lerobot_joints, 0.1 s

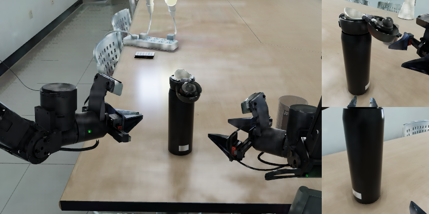R joints 4 111 39 64 -53 -6, 409 -133 99, 53 85 -9, 85 -53 -3, 89. L joints -27 83 29 44 21 3, 335 68 162, 67 -73 -15, -73 -68 3, 11. Camera -333 -47 536, 89 8 -46, 9 -100 0
{"right_j1.pos": 3.9, "right_j2.pos": 111.5, "right_j3.pos": 39.3, "right_j4.pos": 64.5, "right_j5.pos": -53.5, "right_j6.pos": -5.9, "right_grip.pos": 100, "left_j1.pos": -27.1, "left_j2.pos": 82.5, "left_j3.pos": 29.3, "left_j4.pos": 44.5, "left_j5.pos": 21.2, "left_j6.pos": 2.6, "left_grip.pos": 13}

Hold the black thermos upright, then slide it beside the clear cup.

{"right_j1.pos": 4.5, "right_j2.pos": 114.2, "right_j3.pos": 42.8, "right_j4.pos": 65.6, "right_j5.pos": -56.5, "right_j6.pos": -5.1, "right_grip.pos": 100, "left_j1.pos": -27.6, "left_j2.pos": 85.0, "left_j3.pos": 32.2, "left_j4.pos": 43.6, "left_j5.pos": 24.0, "left_j6.pos": 3.9, "left_grip.pos": 0}
